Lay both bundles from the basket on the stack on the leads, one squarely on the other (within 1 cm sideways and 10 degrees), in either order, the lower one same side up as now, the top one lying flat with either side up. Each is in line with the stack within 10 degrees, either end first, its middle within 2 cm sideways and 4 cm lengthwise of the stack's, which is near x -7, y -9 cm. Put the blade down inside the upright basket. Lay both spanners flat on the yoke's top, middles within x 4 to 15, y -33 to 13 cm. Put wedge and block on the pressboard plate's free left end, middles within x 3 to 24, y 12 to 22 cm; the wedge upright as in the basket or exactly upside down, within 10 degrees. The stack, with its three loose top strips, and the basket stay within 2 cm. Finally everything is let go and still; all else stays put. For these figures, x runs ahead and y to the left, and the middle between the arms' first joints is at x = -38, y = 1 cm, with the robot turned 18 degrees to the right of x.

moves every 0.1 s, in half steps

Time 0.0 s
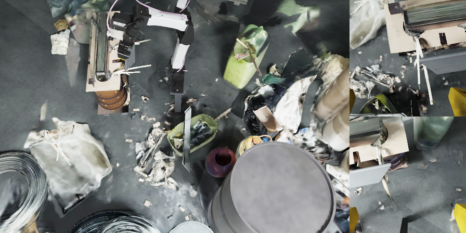C563 R440764618450587503508501600094 L432765481454589502507501600094

L496504496
L486516480500494498500
L471534456500486496500
L454558424501476494500
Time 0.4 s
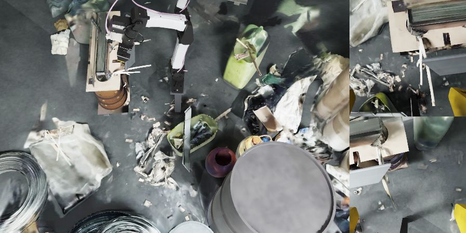C563 R440764618450587503508501600094 L431769477456590500502501600094

L444582395499468492500
L443602367499462492500
L452620340499456492500
L473638316499452494500
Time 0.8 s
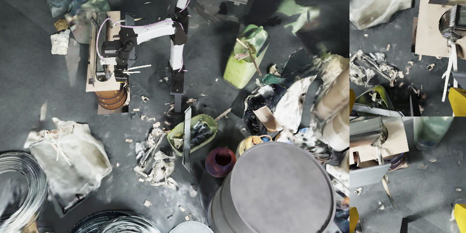C563 R440764618450587503508501600094 L425788456466594494479498598094

L501656301497448494500
L536672295497444494500
L571684299497442492500
L610692311499440492500
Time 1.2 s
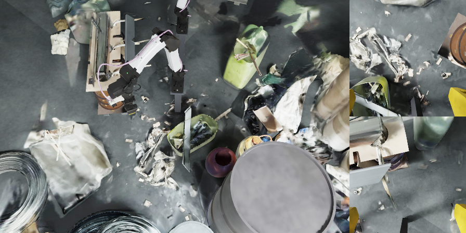C563 R440764618450587503508501600094 L433814429477597490450498587094

L646696335499440492500
L672694371499440492500
L690686409501440492500
L693676448501442492500
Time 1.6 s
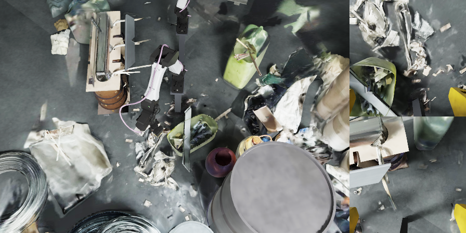C563 R440764618450587503508501600094 L463849409490599491421498562094

L691662484501444494500
L679644518501448494500
L662624545501452494500
L638606558503456494500
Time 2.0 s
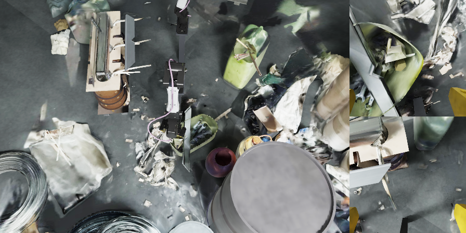C563 R440764618450587503508501600094 L495874414496600496405498532094

L613588565502462496500
L589570565500466496500
L567552562500474496500
L547538548500480496500
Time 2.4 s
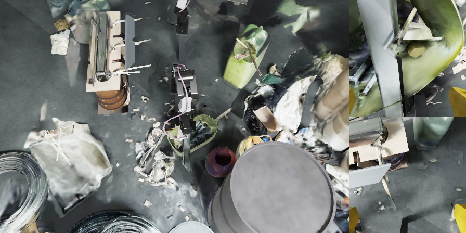C563 R440764618450587503508501600094 L511887427498600500400498509094

L529524529500490498500
L515514514
L505506509
L501506510
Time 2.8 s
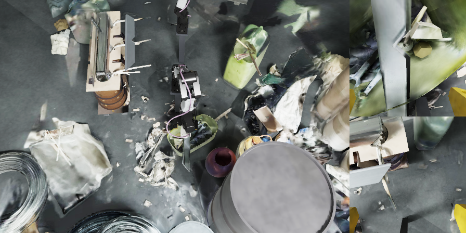C563 R440764618450587503508501600094 L515889429499600497400499504094

L500506514
L500506518506500501500
L500506518506500501500
L500506518506500501500
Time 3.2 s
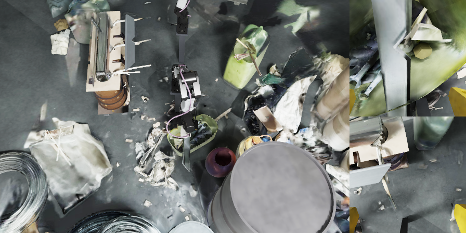C563 R440764618450587503508501600094 L515889428499600496400500504094

L500506518508500501500
L500506518508500501500
L500506518508500501500
L500506518508500501500
L500506518508500501500
L500506518508500501500
L500506518508500501500
L500506518506500501500
L500504514506500501500
L499502512
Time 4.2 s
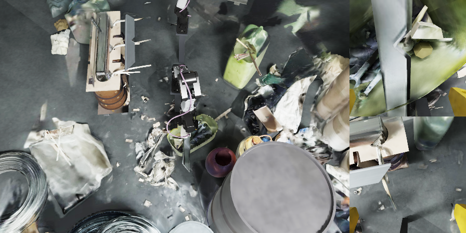C563 R440764618450587503508501600094 L515890429499600497400499504094

L499502510
L499502510
L499502510
L499502510
L499502510
L499502510
L499502508
L500500504
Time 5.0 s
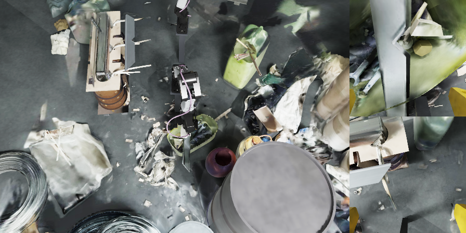C563 R440764618450587503508501600094 L515890430499600498400499504094

hold
hold
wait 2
L508528497500502498476
L515550494500502498476
